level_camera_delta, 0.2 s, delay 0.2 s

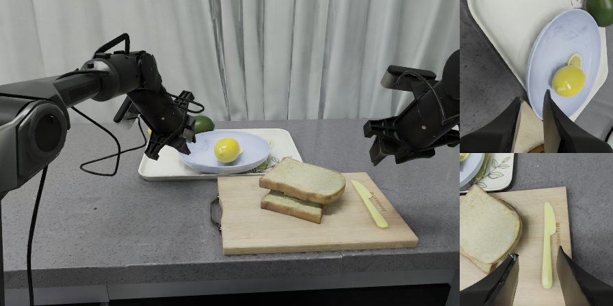R 259 284 591, -17 79 59, 99 15 7, 34. L -87 324 721, 29 81 51, 43 -59 69, 21. Camera 426, 0 43 90, 100 0 0

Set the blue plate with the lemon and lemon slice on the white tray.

R500500500500500500499 L494492489498500501501
